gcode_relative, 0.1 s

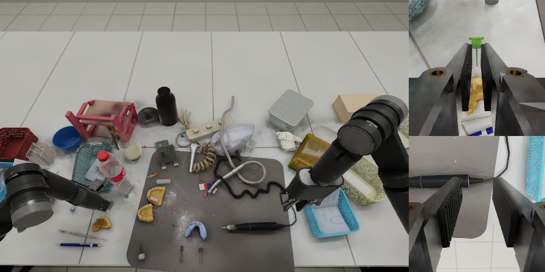R 451 -353 144, 0 -1 -100, 0 -100 1, 27. L 484 196 53, 15 -8 -99, -42 -91 0, 8. Camera 254 -114 771, 57 0 -82, 0 -100 0

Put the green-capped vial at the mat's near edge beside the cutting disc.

T1 G91 G1 X0.0 Y0.0 Z0.0 A0.0 B0.0 C0.0 S30.2
T2 G91 G1 X-8.3 Y-20.1 Z2.8 A-1.6 B0.9 C1.9 S2.5
